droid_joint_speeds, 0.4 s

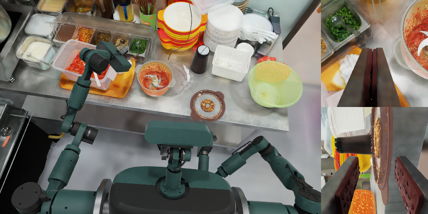R joints -13 86 132 88 -33 -123 43, 408 -180 18, 99 -10 -10, -10 1 -99, 28. L joints -21 95 -67 -61 -31 86 17, 661 219 179, 53 -41 -74, -71 -70 -12, 0. Camera -4 42 1100, 41 1 -91, 6 -100 2

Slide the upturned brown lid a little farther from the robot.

[0.14, -0.09, 0.11, 0.27, 0.13, 0.15, -0.09, 0.68, 0.00, 0.00, 0.00, 0.00, 0.00, 0.00, 0.00, 1.00]
